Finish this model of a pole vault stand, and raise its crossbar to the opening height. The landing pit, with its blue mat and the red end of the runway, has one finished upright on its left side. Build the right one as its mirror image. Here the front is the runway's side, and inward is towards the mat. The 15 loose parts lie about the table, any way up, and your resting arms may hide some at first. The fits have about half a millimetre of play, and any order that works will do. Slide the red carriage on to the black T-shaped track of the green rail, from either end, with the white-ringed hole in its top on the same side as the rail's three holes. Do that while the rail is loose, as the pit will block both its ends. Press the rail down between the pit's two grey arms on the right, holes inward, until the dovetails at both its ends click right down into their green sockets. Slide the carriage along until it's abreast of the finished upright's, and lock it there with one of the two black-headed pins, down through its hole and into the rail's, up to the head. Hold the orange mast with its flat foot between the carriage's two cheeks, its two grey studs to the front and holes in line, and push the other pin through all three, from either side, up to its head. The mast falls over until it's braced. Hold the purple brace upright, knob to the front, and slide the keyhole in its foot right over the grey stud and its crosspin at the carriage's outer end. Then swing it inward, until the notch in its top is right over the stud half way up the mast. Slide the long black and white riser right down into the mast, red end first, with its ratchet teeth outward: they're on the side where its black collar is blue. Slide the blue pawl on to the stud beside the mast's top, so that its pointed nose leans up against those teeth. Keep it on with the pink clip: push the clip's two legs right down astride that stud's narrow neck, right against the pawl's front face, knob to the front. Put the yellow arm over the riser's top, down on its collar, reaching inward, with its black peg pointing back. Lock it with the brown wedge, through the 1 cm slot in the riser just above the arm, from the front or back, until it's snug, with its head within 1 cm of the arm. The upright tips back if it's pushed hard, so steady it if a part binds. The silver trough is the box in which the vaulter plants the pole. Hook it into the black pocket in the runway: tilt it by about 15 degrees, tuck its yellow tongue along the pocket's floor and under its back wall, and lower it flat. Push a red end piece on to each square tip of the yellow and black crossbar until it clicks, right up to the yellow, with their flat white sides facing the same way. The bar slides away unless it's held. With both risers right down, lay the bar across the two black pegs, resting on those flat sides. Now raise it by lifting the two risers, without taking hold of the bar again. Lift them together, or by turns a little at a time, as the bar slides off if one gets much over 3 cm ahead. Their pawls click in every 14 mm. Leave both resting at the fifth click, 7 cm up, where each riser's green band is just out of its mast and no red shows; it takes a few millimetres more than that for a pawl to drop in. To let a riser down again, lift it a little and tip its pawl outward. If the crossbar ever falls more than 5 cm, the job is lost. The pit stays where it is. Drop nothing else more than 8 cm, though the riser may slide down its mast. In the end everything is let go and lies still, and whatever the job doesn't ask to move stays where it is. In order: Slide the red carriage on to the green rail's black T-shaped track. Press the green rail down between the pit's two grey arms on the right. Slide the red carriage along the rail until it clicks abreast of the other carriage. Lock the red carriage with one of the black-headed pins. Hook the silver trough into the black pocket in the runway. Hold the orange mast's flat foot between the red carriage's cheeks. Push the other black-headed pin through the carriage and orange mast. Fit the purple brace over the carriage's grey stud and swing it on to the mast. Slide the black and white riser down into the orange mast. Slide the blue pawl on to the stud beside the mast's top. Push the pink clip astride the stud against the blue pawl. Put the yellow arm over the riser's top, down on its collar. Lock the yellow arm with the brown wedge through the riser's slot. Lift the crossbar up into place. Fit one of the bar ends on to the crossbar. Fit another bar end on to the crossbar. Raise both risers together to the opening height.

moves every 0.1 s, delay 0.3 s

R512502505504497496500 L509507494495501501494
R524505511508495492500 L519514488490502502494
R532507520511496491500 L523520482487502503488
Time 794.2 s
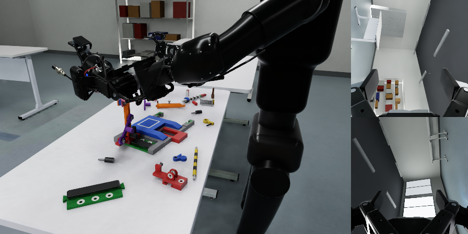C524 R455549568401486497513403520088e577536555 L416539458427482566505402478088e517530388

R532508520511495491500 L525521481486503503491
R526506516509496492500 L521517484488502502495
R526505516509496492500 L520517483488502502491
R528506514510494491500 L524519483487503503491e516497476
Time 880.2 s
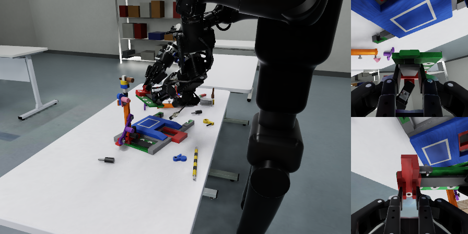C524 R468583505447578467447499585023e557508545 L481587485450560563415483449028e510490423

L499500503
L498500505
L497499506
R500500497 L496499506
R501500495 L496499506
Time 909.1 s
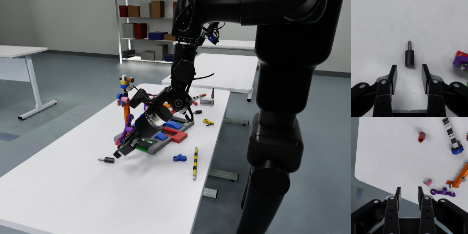C524 R509575594452588504480484597031e589487570 L453612425429570508512500599039e510506425

L496505501e498504493
L495505501e498504491
L494505498
L495504499
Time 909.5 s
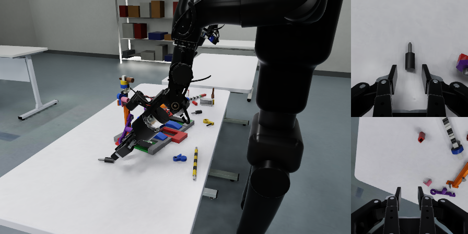C524 R509575594452588504480484597031e589487570 L451614426429570509512500599039e510508424

L496505500
L495506501
L496506501
L496506501e499505492
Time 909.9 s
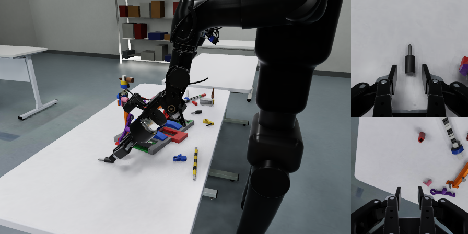C524 R509575594452588504480484597031e589487570 L449615425429570508511500599039e509510422

L496506501e499506491
L495505499
L497504499
L499502500
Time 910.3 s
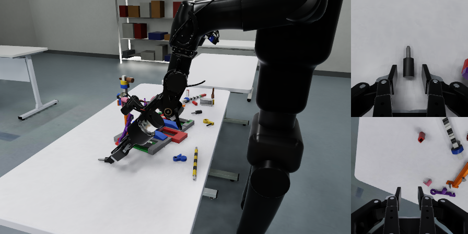C524 R509575594452588504480484597031e589487570 L447618426429570508512500599039e509512421

hold
hold
L500500501500500499461
L500500501500500499461
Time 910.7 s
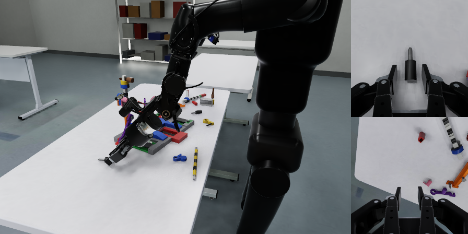C524 R509575594452588504480484597031e589487570 L446619425429570508511500599039e509513420

L499499501500500500476
L500500500500500500484
L500500500500500500484
L500500500500500500484
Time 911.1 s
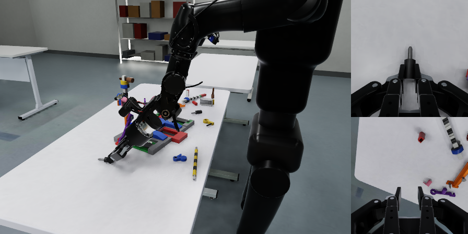C524 R509575594452588504480484597031e589487570 L446619425430571508511500599016e509512420

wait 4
L500487500
L500474500
L504466499505497498490
L511466498510493495490
L514471498513490493490
L515476501515490493490e499469472
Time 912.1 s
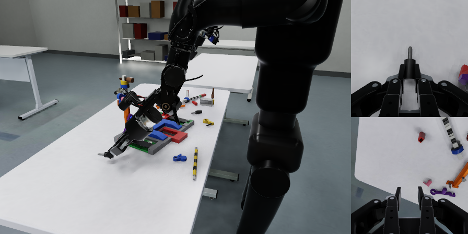C524 R509575594452588504480484597031e589487570 L447611426431572509510497599017e508504418

L515480503515489492490
L515482504514489492490
L514483507514489492490
L514485508514489492490
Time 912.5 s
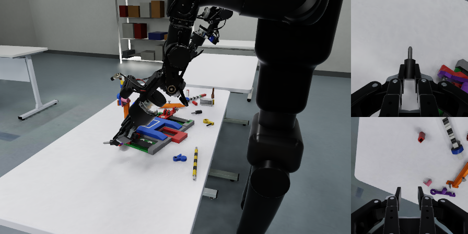C524 R509575594452588504480484597031e589487570 L454601426437577514494477597017e508491410

L513485509514489492490
L514487510514489492490
L513488512514489492490
L513489513514489492490
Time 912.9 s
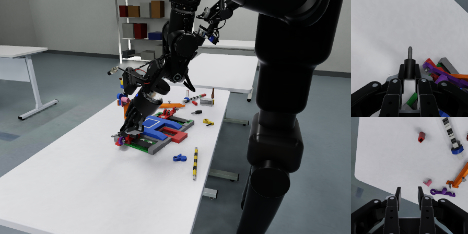C524 R509575594452588504480484597031e589487570 L460595430444581520475461589017e509484401

L512490514513489492490
L513492515513489491490
L512493517513489491490
L512493517513488491490
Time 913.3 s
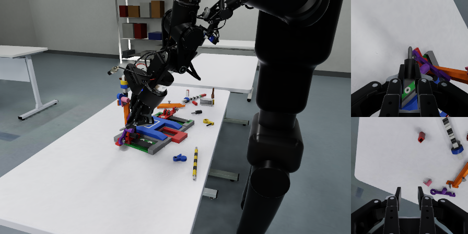C524 R509575594452588504480484597031e589487570 L466590435450582528456448574017e511481394

L513496518512488491490
L513497519512489491490
L512498521512489491490
L511498523512488491490
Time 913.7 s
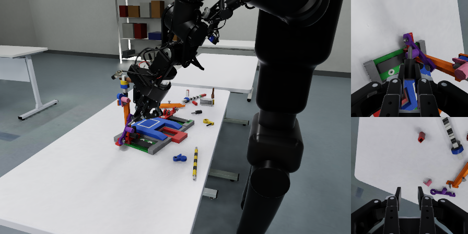C524 R509575594452588504480484597031e589487570 L470588443455582535438443554017e512481390

L511500524512488490490
L510501525512489490490
L509502527512489491490
L509503528511488491490
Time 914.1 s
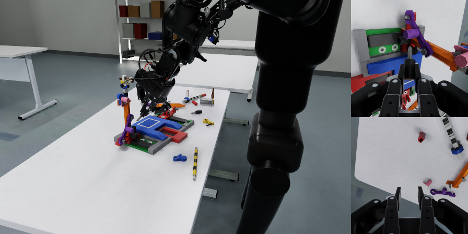C524 R509575594452588504480484597031e589487570 L475587452460581542422445532017e511485389

L510505529511488490490
L509505529511489491490e495522505
L508507531511489490490e495524507
L508508531510488489490
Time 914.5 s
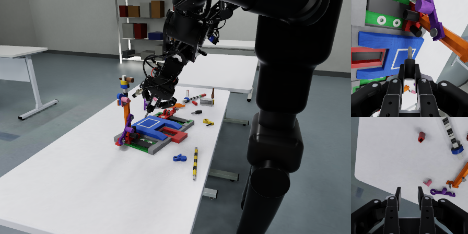C524 R509575594452588504480484597031e589487570 L478588464463579549412454508017e510491391

L508508534510488490490
L509509535510488490490
L506507521506493494490
L505507521506494494490
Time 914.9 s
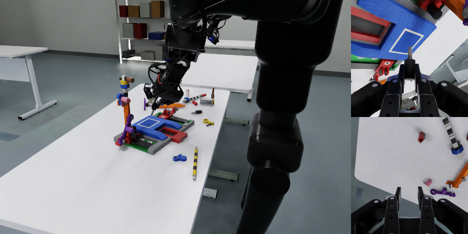C524 R509575594452588504480484597031e589487570 L481590477465576554407468485017e508499395

L504509529508490492490
L505507523506493494490
L506508523506494494490
L503510528507491493490
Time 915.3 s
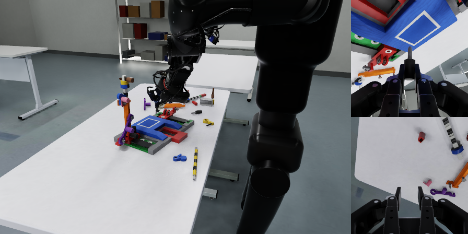C524 R509575594452588504480484597031e589487570 L483593488466574558407480470017e507507401

L505510527506493493490
L504509521505495494490
L502508517504495496490e505518509
L503508515503496496490e505517508
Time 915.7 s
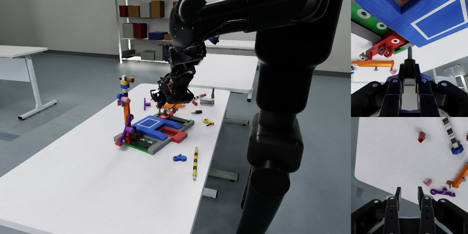C524 R509575594452588504480484597031e589487570 L484596498467572561409492460017e508514407

L503507512502497497490
L502505508502498498490
L501505504
L500507501
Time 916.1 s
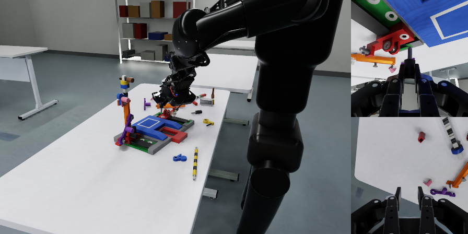C524 R509575594452588504480484597031e589487570 L485599504467571562411498454017e510520411

L501508500
L501508500
L501508500
L501505500
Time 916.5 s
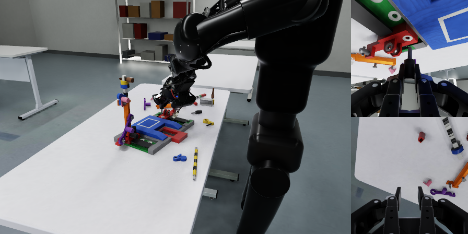C524 R509575594452588504480484597031e589487570 L485601505467570563412500453016e510522412

L501503500
hold
hold
hold
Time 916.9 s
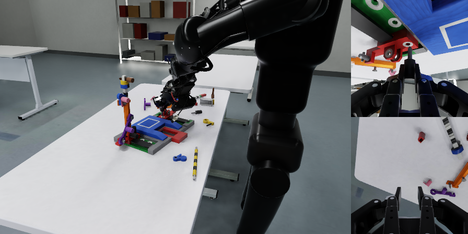C524 R509575594452588504480484597031e589487570 L485603505467570563412500453016e511523413

L501501500
L501502501
L501502501
L501502501
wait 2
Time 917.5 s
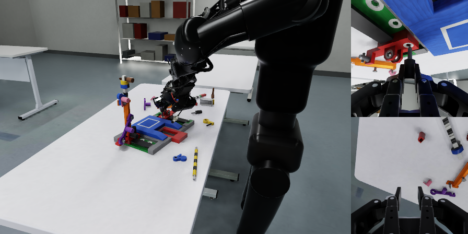C524 R509575594452588504480484597031e589487570 L485604506467570563411500453016e511524413

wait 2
L500501500
L500502500
L500502500
L500502500
hold
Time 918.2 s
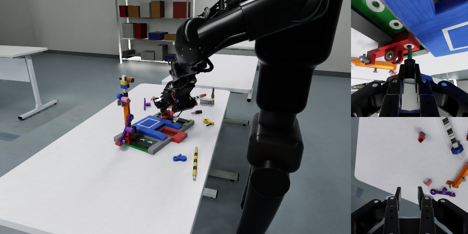C524 R509575594452588504480484597031e589487570 L486605506467570563411500453016e511524414

hold
hold
hold
L500501500
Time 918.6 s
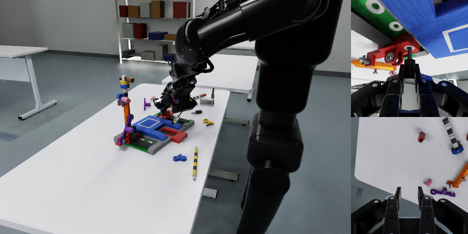C524 R509575594452588504480484597031e589487570 L486605506467570563411500453016e512524414

L500502500
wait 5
L500501500
hold
hold
hold
hold
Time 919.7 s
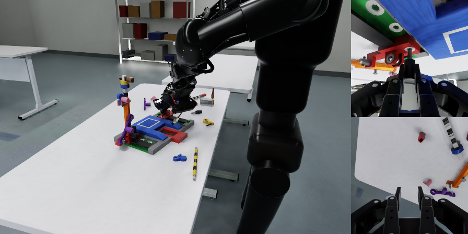C524 R509575594452588504480484597031e589487570 L486606506467570563411500453016e512525414

L500501500
L500502500
hold
hold
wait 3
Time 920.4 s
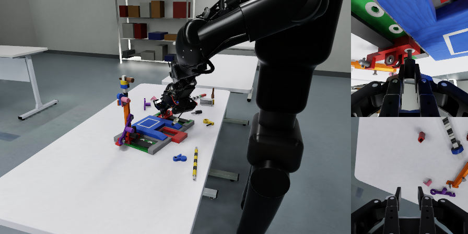C524 R509575594452588504480484597031e589487570 L486606506467570563411500453017e512525414

L500501500
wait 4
L500502500
L500504500
L500505500
L500505500
L500505500
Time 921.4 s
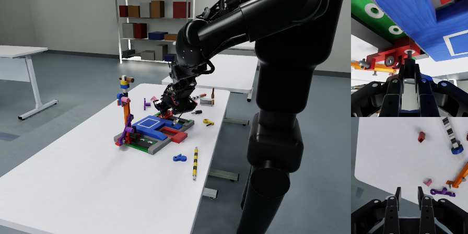C524 R509575594452588504480484597031e589487570 L486607506467570563411500453017e512526414

L500505500
L500505500
L500505500
L500500500
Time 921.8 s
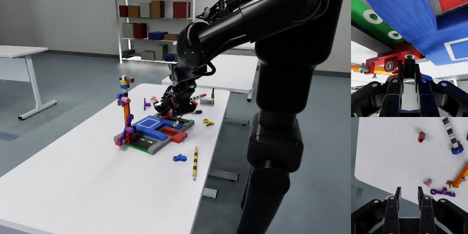C524 R509575594452588504480484597031e589487570 L486609506467570563411500454017e513527415

L500500500
hold
hold
hold
